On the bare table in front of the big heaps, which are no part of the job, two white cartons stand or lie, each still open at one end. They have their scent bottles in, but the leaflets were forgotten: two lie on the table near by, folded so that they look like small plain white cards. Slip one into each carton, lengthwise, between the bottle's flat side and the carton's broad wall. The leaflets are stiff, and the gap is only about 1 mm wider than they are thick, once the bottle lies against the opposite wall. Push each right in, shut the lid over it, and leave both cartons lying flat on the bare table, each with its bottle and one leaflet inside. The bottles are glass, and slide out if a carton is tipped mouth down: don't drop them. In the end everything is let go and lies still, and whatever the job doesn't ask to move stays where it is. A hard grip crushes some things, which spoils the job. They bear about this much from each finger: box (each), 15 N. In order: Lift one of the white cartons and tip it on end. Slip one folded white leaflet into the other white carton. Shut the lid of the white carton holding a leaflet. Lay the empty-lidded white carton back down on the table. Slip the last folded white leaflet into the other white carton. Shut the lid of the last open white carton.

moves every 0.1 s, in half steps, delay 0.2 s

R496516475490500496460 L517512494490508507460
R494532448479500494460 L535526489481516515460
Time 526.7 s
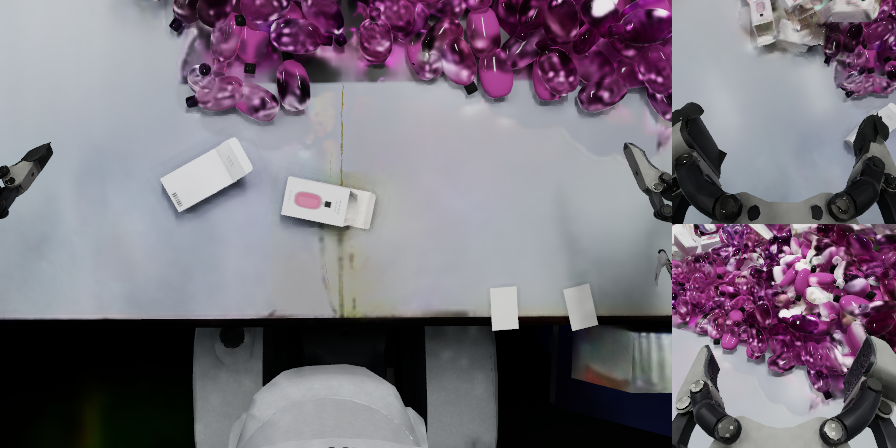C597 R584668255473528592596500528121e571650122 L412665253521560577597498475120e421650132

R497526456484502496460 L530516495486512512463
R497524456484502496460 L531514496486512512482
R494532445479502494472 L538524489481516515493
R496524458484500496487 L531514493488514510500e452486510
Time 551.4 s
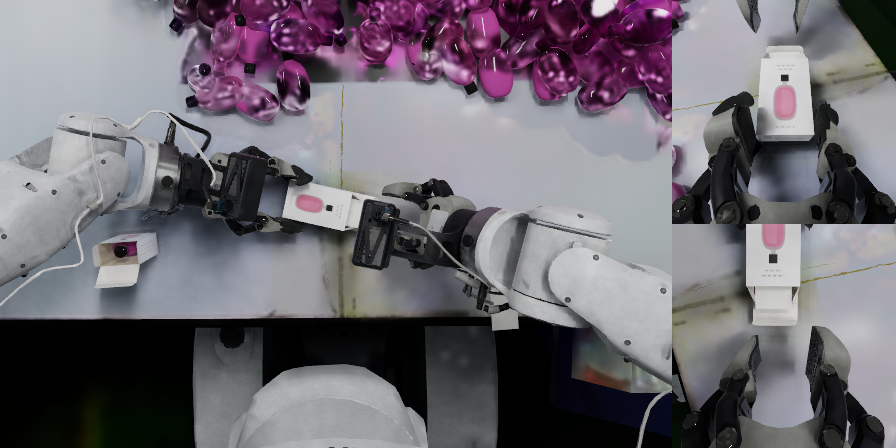C597 R512704227438577512519500598044e615638176 L487704230593532480480499402051e391630198

R461506513 L497476503495498479500
R462498509 L499488501498500487500
R479482508
R489472506
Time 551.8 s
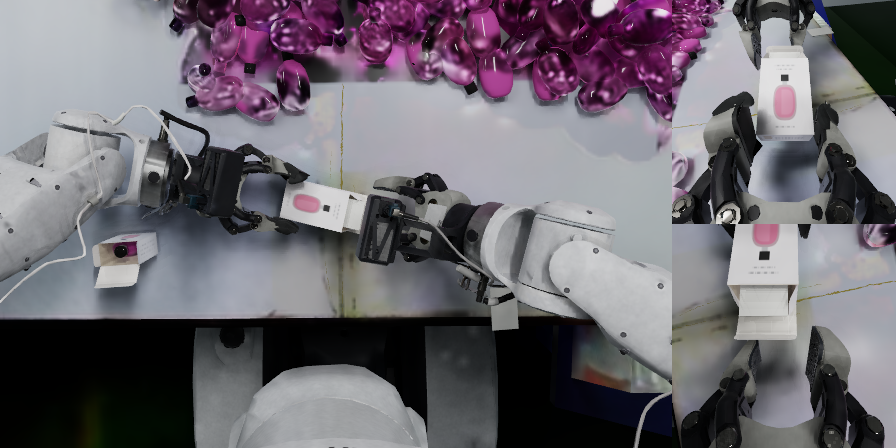C597 R507704229430570514520500598044e614638175 L487699230597517480480499402051e393631198

R488472508 L497498503
R488476508 L497498503
R488478508
R485478508
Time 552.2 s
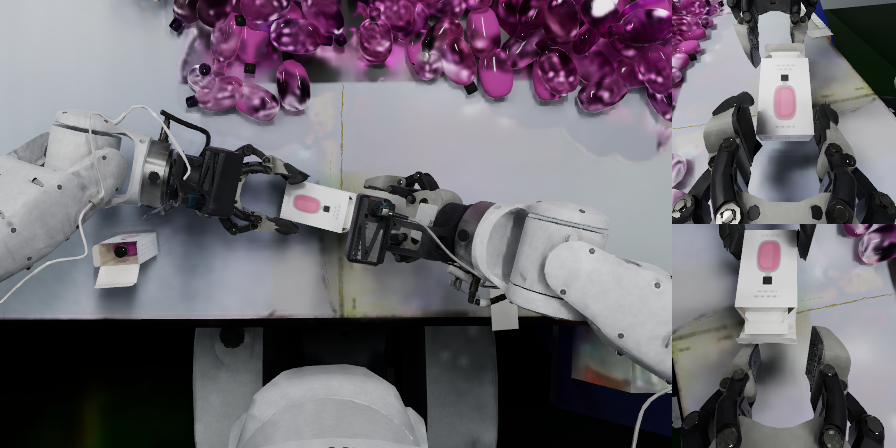C597 R505701230430570514520500598044e613639176 L487699230597516480480499402051e393631199

R486486509
R488488508 Le499492510
R488490508 Le499490510
R489492506e489512498
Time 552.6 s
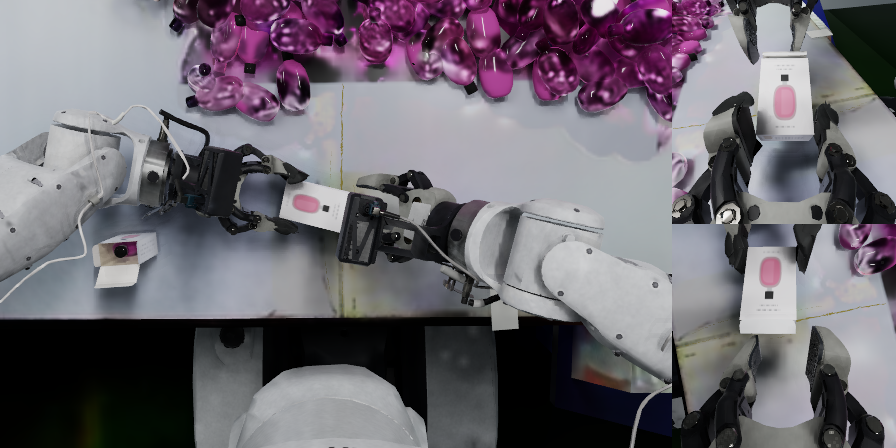C597 R503698230430570514520500598044e612640177 L487699230597516480480499402051e393631199

R489496506e489514498
R489500503
R492500503
R494498503
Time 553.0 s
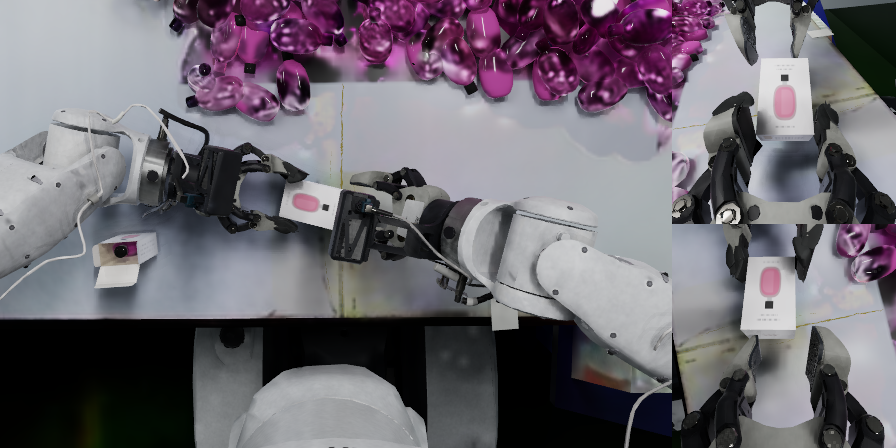C597 R501697231430570515520500598044e611642177 L487699230597516480480499402051e393630200

R496498502
R496498502
R496496502
R496496502
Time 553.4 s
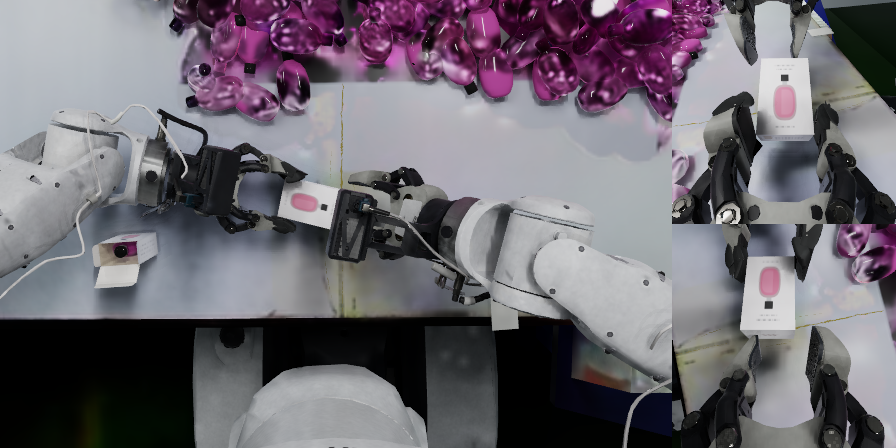C597 R501698231430570514520500598044e611642177 L487699230597516480480499402051e393630200

R496498502
R496496502
R496496502
R525490493
R553484487
R551492490
R543500483497512494500 L513512504502500510500
R544502473493524493500 L527520506504500520500
R545510460491530492500 L535516503505500521500
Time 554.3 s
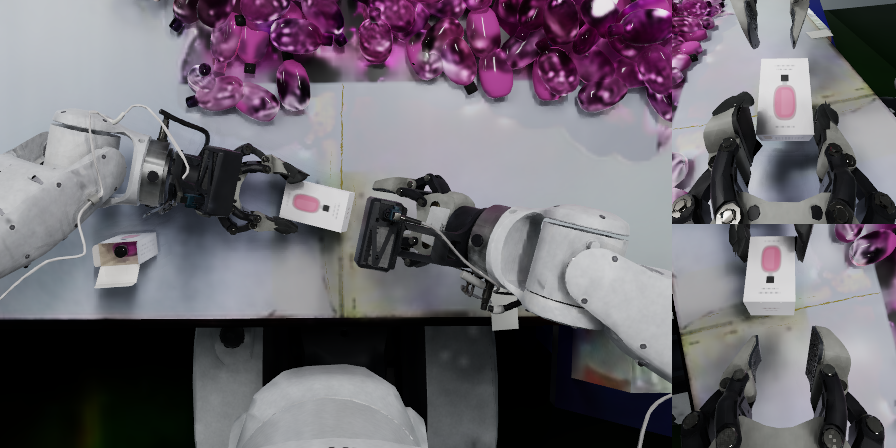C597 R509696229430570516522500597044e617636174 L488699230596518480480499402051e393630200

R542514457491532492500 L535514503505500521500
R541514453488532492500 L534516504505500521500
R542514454488534492500 L534516504505502521500
R541514453488534492500 L523512502503502511500
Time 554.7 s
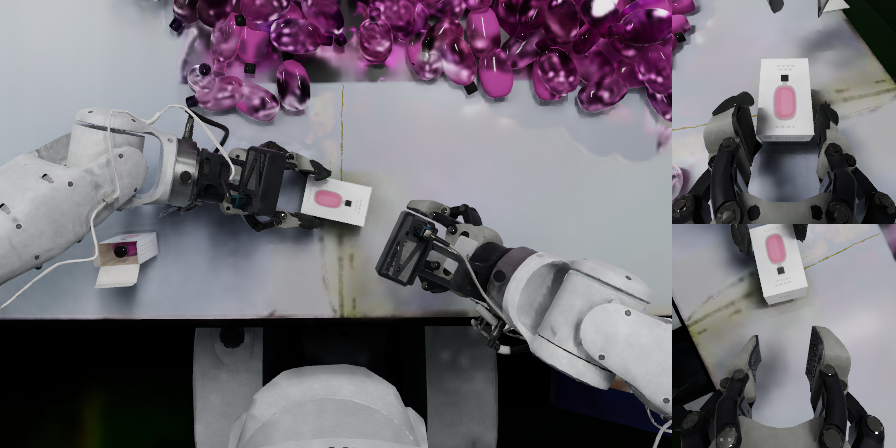C597 R518698223439575527545504589044e622628167 L494704231592534482481499402051e394630201

R541516450488532492500 L513508501
R539516452490532493500 L501514501
R541516453490534493500e506484470 L497516500
R541516456488534492500e502490472 L497512500500500503525
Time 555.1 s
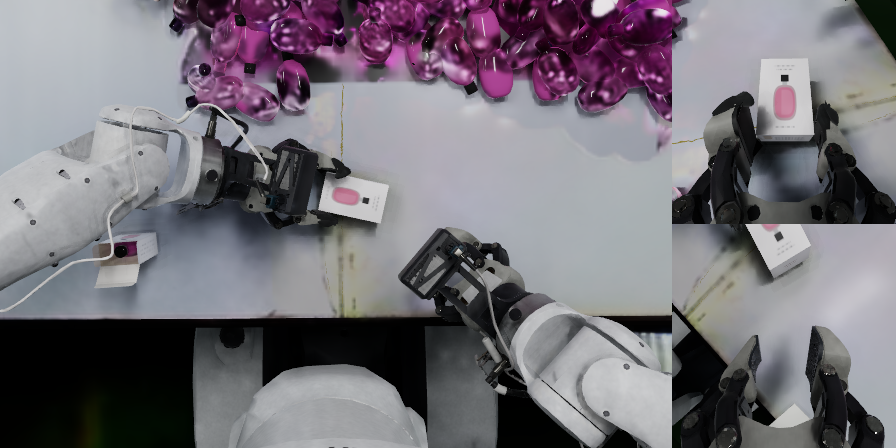C597 R527701215452580536567506574044e625622162 L499706232590540481480499402051e396631202

R538516462488534492500 L499506499500500503525
R538514470488532492500 L499504499499500501516
R537514472488534492500
R536512473493532493500 L473486502501504501500
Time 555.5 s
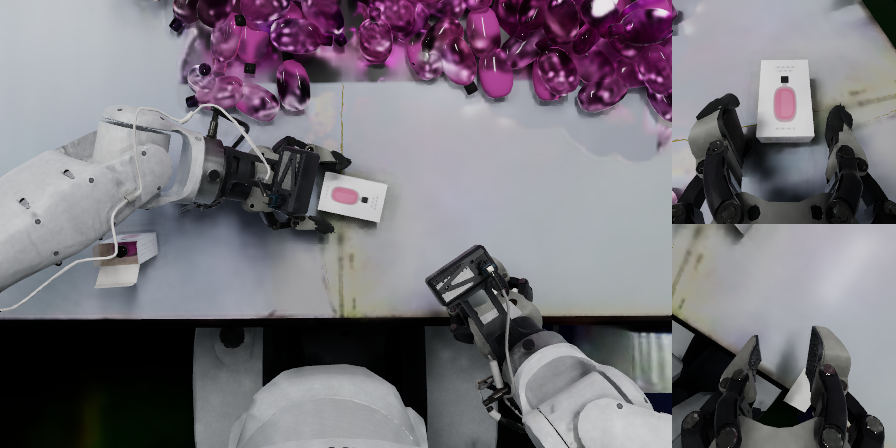C597 R537704207468585541584506554044e626620157 L499708232589541481480499402073e396631203

R531512466491530495500 L448468506503508506500e468458506
R524510474493520496500 L455472510503506506500e471460508
R524508474493522496500e491504462 L459478506506516505500
R536512467493532493500e487508450 L450484498507530510500
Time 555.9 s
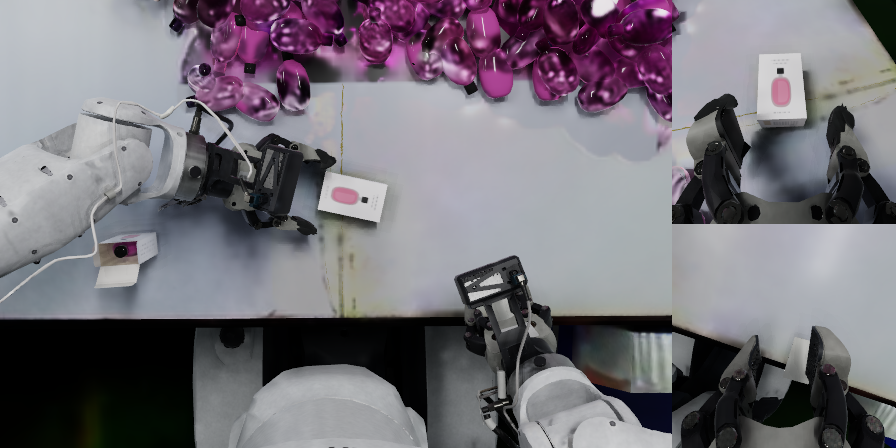C597 R544707202481589541594504533044e625620154 L493704232588543479477500403075e393627203

R533514444490532493500 L444484508510530512500
R526510434491526495500 L444484511510528512500
R518508448493516499500 L461490507507518510500
R509504473494506500500 L458490510507518510500e501458528
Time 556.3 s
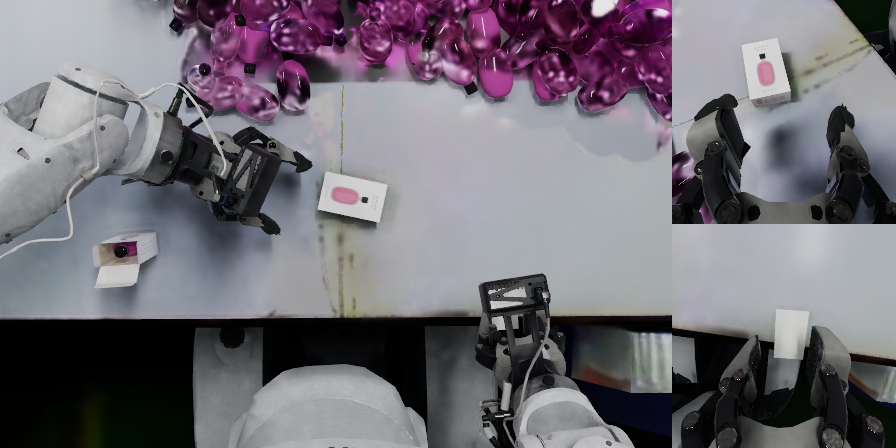C597 R551709194494591540599501514044e623620145 L483700232580549464458503409075e391620207

R503500497e486498468 L443486502508528512500e506446535
Re481502461 L435484508512532514500
L438482508512532514500
Re483500471 L439484507511532515500
